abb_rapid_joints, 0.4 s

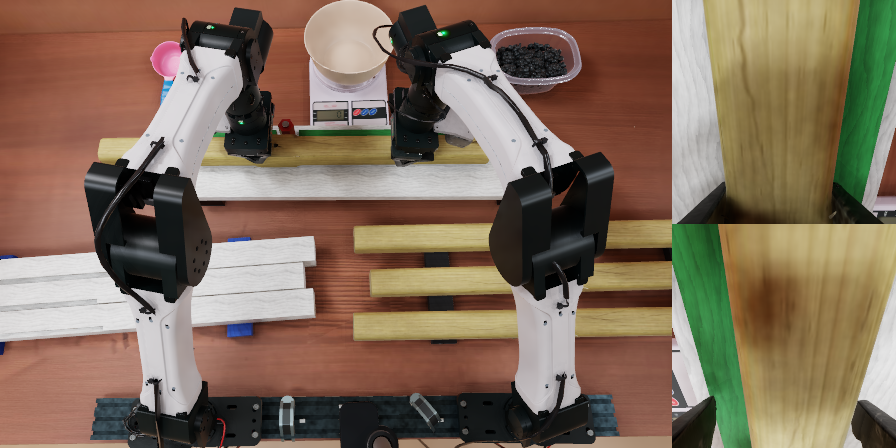R joints 19 134 120 -73 -8 109, 438 -82 90, 2 14 -99, -100 2 -2, 67. L joints -12 132 117 -76 0 -100, 436 163 92, 0 1 -100, 100 -3 0, 43. Camera 62 22 783, 32 1 -95, -1 -100 -2
T_ROB_R: MoveAbsJ [19.4,133.5,119.7,-72.7,-7.8,109.4], vmax, fine, tool0;
T_ROB_R: g_MoveTo 67.3;
T_ROB_L: MoveAbsJ [-11.9,131.5,117.2,-76.1,0.0,-99.6], vmax, fine, tool0;
T_ROB_L: g_MoveTo 43.1;

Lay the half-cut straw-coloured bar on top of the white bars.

T_ROB_R: MoveAbsJ [19.4,134.1,120.5,-74.0,-7.6,109.5], vmax, fine, tool0;
T_ROB_R: g_MoveTo 68.2;
T_ROB_L: MoveAbsJ [-11.9,131.9,117.7,-77.0,0.2,-99.6], vmax, fine, tool0;
T_ROB_L: g_MoveTo 25.1;
